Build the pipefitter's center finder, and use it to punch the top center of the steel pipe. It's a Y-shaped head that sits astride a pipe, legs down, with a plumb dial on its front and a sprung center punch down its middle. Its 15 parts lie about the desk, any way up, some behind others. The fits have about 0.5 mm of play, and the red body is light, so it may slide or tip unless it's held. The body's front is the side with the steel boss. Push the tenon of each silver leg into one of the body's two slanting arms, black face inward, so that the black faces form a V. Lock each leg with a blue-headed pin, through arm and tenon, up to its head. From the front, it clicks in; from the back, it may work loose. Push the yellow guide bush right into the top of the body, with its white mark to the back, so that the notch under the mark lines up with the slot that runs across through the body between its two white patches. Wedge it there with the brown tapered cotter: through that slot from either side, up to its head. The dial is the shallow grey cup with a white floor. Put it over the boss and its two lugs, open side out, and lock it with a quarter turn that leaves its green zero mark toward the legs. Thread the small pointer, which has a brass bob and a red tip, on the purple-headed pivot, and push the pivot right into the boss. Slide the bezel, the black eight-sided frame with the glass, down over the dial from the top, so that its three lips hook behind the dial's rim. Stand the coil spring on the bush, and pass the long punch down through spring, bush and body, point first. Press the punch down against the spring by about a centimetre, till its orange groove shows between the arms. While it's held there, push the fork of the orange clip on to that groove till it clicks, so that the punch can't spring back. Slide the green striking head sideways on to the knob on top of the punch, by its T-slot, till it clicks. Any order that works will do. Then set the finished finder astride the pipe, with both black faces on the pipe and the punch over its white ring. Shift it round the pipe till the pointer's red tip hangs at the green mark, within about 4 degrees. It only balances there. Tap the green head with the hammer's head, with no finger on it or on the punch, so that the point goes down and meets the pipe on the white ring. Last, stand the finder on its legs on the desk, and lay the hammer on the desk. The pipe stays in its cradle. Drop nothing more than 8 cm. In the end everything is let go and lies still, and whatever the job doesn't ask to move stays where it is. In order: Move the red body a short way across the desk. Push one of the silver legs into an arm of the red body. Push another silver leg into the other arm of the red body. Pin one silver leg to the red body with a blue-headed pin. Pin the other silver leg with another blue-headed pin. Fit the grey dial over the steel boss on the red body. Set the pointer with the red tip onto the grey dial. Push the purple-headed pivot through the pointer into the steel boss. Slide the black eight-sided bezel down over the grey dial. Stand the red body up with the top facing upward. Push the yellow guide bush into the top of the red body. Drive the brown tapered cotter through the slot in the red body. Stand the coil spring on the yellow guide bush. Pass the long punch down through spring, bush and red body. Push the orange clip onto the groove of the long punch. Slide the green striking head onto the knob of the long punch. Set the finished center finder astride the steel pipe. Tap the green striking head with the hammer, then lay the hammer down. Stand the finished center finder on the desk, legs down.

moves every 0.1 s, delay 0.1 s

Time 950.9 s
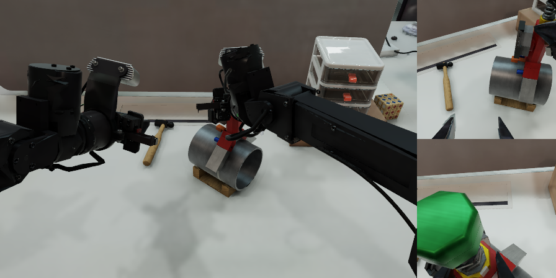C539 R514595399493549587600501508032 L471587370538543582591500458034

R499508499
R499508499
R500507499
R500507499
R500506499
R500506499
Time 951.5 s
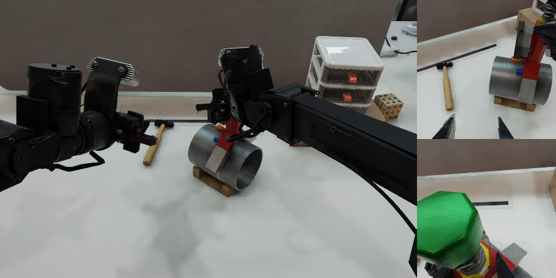C539 R514595399493548587600500508032 L471587370538543582591500458034

R500506499
R500506499
R500505499
R500505499
R501505499
R500504499
R500504499
R500504499
R500504499
R500504499
R500503499
R500503499
R500503499
R500503500
R501503500
R501497499
R500492499
R500492500
R500493501
R499493501
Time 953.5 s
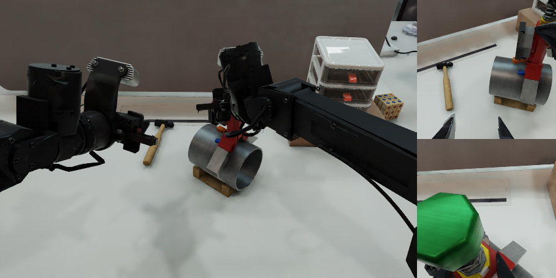C539 R514595398494551586600499508032 L471587370538543582591500458034

R499493501
R499493501
R499493501
R499493501
R499493501
R499494501
R499494501
R499494501
R500495501
R499495501
R499495501
R500495501
R499496501
R499496501
R500496501
R500496501
R500496501
R500496501
R500497501
R500497501
R500497501
R501498501
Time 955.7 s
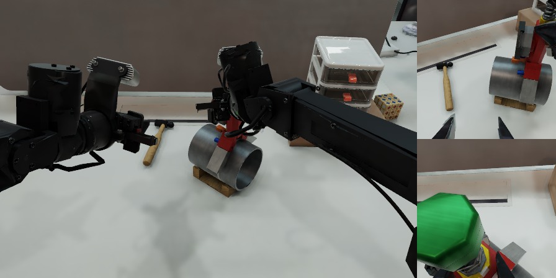C539 R514595398493550586600499508032 L471587370538543582591500458034

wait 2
R500492500
R501486500
R501490500
hold
R502507499497501498490
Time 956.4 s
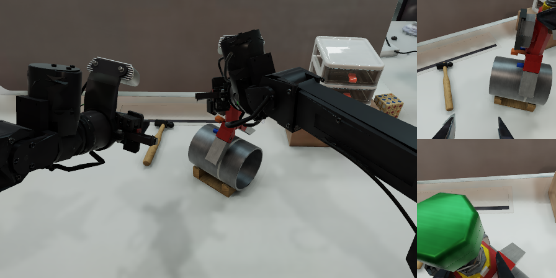C539 R514589399492548587600500509032 L471587370538543582591500458034

R501506499
R501505500
R501505500
R501504500
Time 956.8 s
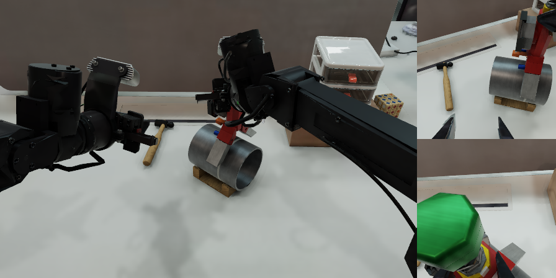C539 R514590398493550586600500508032 L471587370538543582591500458034

R501503500
hold
hold
hold
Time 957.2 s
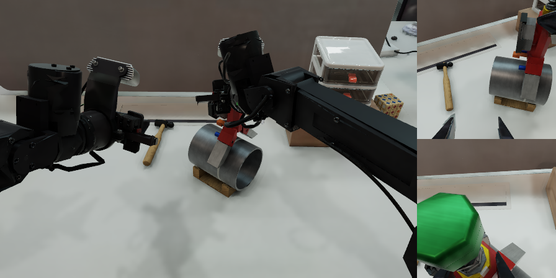C539 R514591398494551586600499508032 L471587370538543582591500458034

hold
R502502501
R504504501
R505506501500501499490
R503502500
R503497501
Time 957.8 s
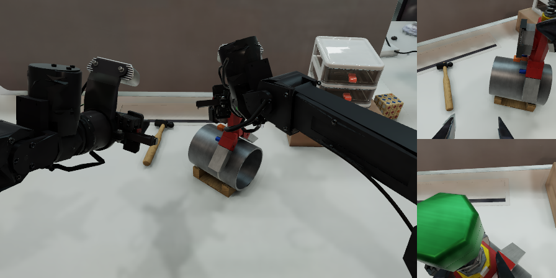C539 R514594398495552585600498508032 L471587370538543582591500458034

R502495501
R502495501
R502496501
R502496501
R501496500
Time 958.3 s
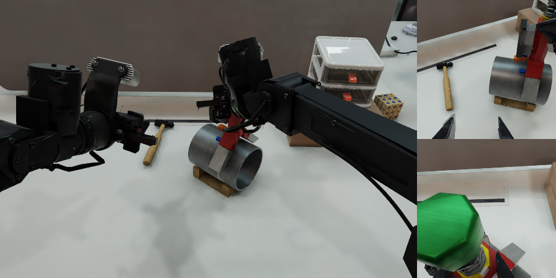C539 R515594398495552586600498507032 L471587370538543582591500458034

R501496500
R501497500
R500498500
hold
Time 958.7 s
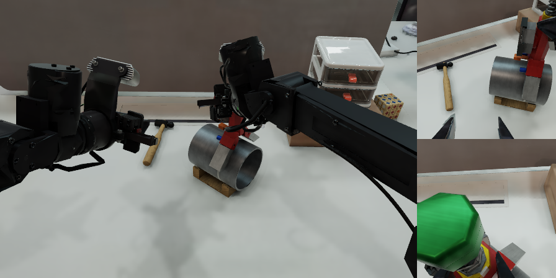C539 R515593399495551586600498507032 L471587370538543582591500458034

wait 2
R500501500498499501490
R500503499497498502490
R499505499498498502490
R499506499
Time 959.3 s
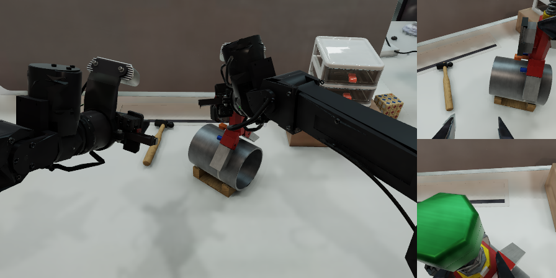C539 R515593399494552585600499508032 L471587370538543582591500458034

R498506500
R498506500
R499506500
R498507500
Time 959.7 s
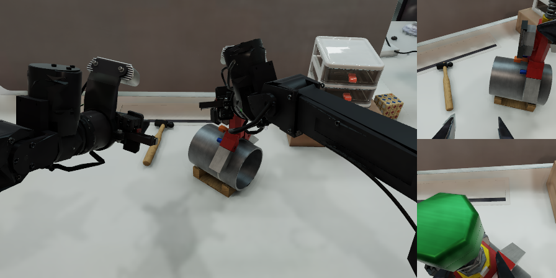C539 R515595398493552585600500509032 L471587370538543582591500458034

R499507500
R499509500
R499509500
R499508500
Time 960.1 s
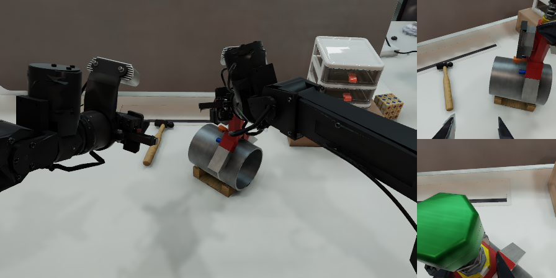C539 R515595398492551586600500509032 L471587370538543582591500458034

R500508500
R500508500
R500508500
R500509500
R500508500
R500507500
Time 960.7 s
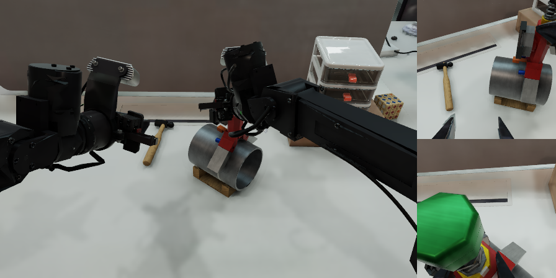C539 R515595399492551586600501509032 L471587370538543582591500458034

R500507499
R500506499
R500506500
R500505499
R500505499
R500505499
R500505499
R500504499
R500504499
R500504499
R500504499
R500504499
R500503499
R500503499
R500503499
R500500500500500500490
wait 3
R500500500500500500533
R500500500500500500533
R500499500500500500527
R499495500502500501508
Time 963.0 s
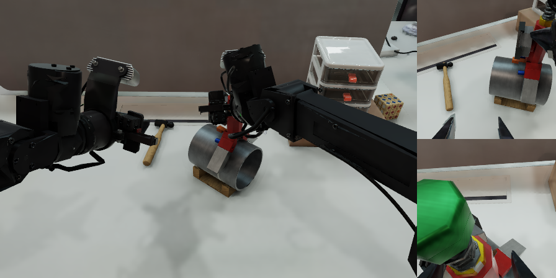C539 R515597398493552585600500509059 L471587370538543582591500458034

R499494500
R499494501
R500494501
R499493497 L499508508498499501500
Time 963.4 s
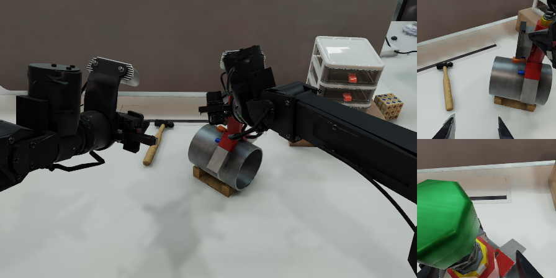C539 R515597399492552585600500509063 L471587370538543582591500458034

R497492493 L498516517497497501500
R499491487 L496532529494495502500
R499491482 L493541538492493502500
R501488476 L492544542492492503500
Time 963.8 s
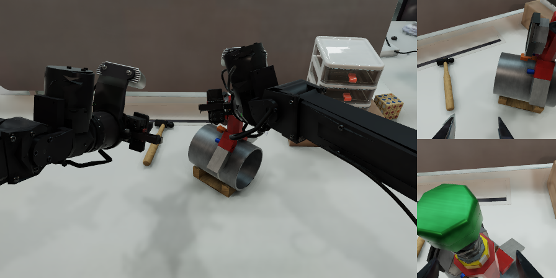C539 R515594396492550586600501508063 L470595378535548580592499460034

R502486471 L492544543492492503500
R508488472499490500500 L492543543492492502500
R514492474499481500500 L491544542492492502500
R518496478501472500500 L491546541491492503500
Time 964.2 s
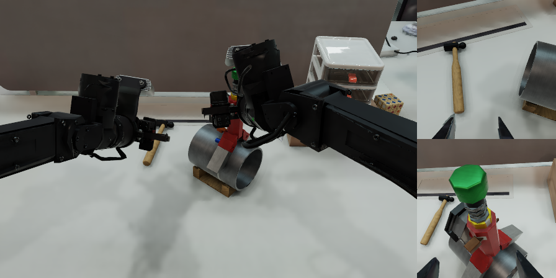C539 R517589385486551585599502516063 L468612395526557578595499469034

R515498480503466500500 L492547541490492503500
R511501479504461499500 L491548539490492503500
R511502477504458499500 L490548538490492503500
R512502476505457500500 L490540528492493503500
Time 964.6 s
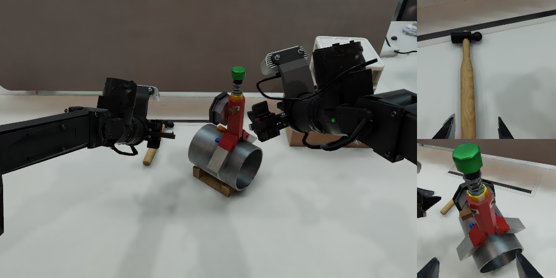C539 R527588378453549573585502553063 L465629412517566573598499478034

R513503473504457500500 L491532518493495503500
R510503476503465501500 L497517508496497502500
R507501480502473503500 L501508500
R499500486501483503500 L500504498
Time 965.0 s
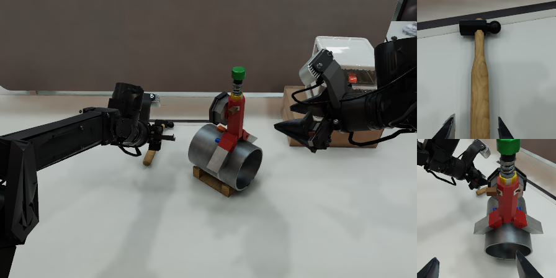C539 R534587372424544548554500584063 L463638419512570570599500483034

R494501490500491502500 L501503498
R493502494500495501500 L499503499
R495502496499497501500 L499503499
R496501497499497502500 L499504498
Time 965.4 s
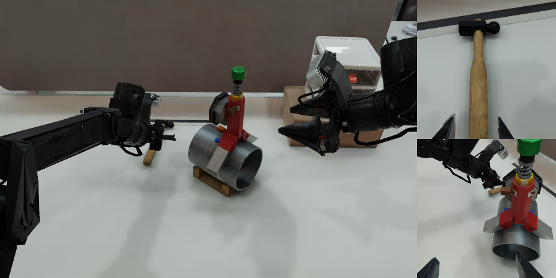C539 R534587369420543542546499589063 L463638419512570570599500483034

R497502497498497502500 L498505498
R497502497498497502500 L499505498
R497502497498498501500 L500504499
R498501498 L500502499
